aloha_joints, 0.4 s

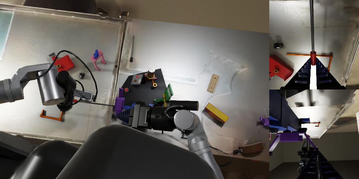R joints -18 -21 35 -90 -85 65 6, 207 97 147, -19 85 -50, -97 -22 -1, 5. L joints -11 72 -40 -123 49 72 115, 204 320 94, -1 1 -100, -97 -23 0, 14. Camera 140 -1 973, 23 9 -97, 35 -94 0
[-0.185, 1.262, -0.703, -2.149, 0.857, 1.257, 2.005, 0.13, -0.312, -0.366, 0.607, -1.572, -1.475, 1.135, 0.096, 0.05]

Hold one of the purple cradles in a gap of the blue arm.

[-0.203, 1.240, -0.711, -2.150, 0.846, 1.281, 1.992, 0.00, -0.312, -0.366, 0.607, -1.572, -1.475, 1.135, 0.096, 0.00]
